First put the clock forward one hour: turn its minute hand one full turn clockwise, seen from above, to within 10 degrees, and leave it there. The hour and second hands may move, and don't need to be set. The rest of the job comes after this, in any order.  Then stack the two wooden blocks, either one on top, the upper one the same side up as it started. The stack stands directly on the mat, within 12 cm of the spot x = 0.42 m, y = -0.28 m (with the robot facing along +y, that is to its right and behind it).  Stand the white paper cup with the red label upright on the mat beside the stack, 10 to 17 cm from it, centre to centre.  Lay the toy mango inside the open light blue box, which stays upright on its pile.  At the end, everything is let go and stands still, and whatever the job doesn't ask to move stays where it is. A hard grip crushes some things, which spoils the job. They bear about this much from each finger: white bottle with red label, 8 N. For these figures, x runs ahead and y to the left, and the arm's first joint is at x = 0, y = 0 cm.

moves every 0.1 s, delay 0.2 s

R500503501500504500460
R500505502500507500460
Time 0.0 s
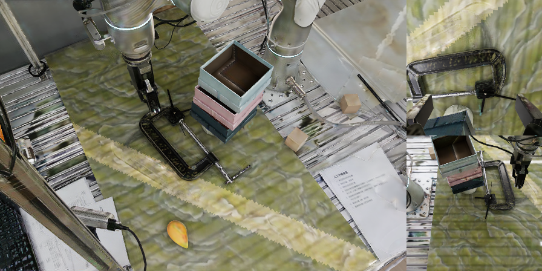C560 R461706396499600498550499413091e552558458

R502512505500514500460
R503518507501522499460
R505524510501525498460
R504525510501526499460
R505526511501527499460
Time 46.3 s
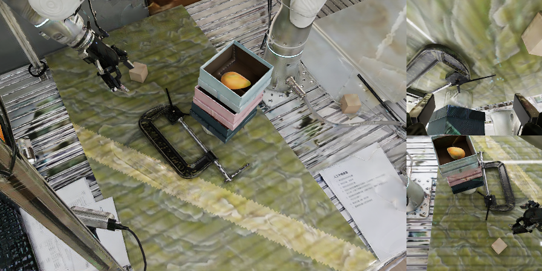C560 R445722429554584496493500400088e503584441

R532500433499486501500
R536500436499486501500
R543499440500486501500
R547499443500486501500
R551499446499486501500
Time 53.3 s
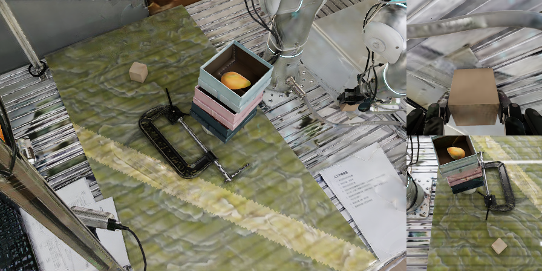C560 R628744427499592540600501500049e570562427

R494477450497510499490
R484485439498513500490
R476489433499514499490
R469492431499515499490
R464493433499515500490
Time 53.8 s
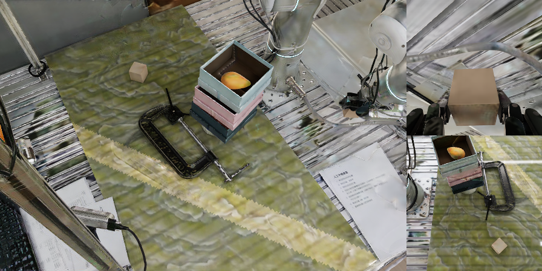C560 R623733410504592539599501489049e564559437

R459493438500514500490
R455493440500514500490
R450493444499515500490
R447493447499515500490
R442493453500515500490
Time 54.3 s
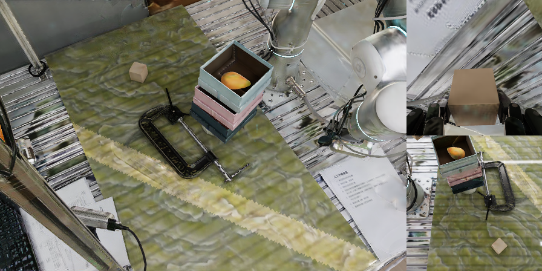C560 R606730384511592538595501470049e561561432

R439493456499515500490
R435493461499515500490
R432493466499514500490
R430493472500514501490
R428493477500514501490
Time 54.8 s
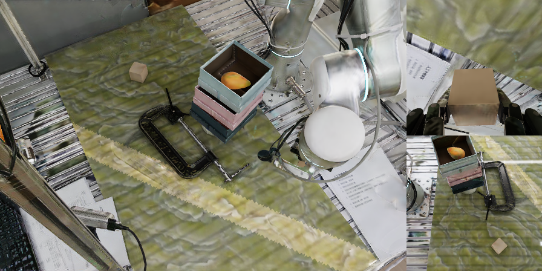C560 R576726362521592533585500447049e554563428

R427493482499514500490
R426493486499515500490
R425493494500515501490
R425493498500514501490
R426493504499514500490
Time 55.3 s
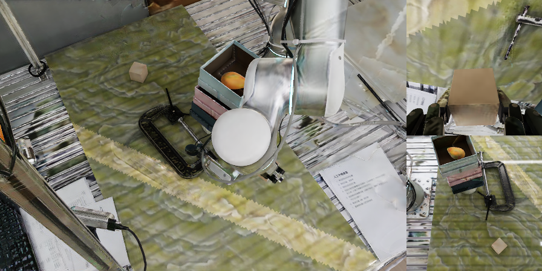C560 R546723354527592529572500431049e547566425

R426493508499515500490
R426493515500515501490
R427493518500514501490
R430493524500514501490
R432493529500515501490
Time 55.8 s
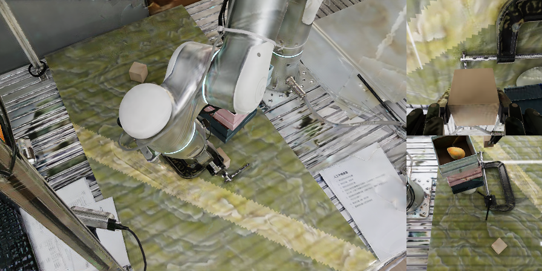C560 R509720358533592521553500415049e538568426

R436495537500515500490
R438496542500514500490
R441498547500514501490
R444499549500514501490
R449500553500514500490
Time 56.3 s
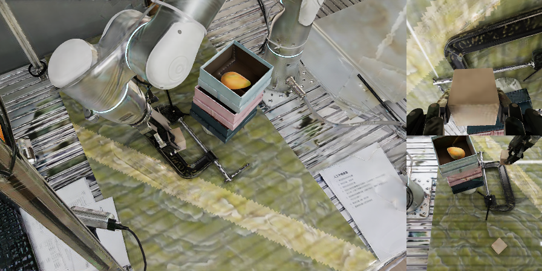C560 R482717372537592514535500406049e530570429

R451500556500514500490
R455500560500514500490
R460500563500514501490
R466500566501514501490
R471500568501514500490
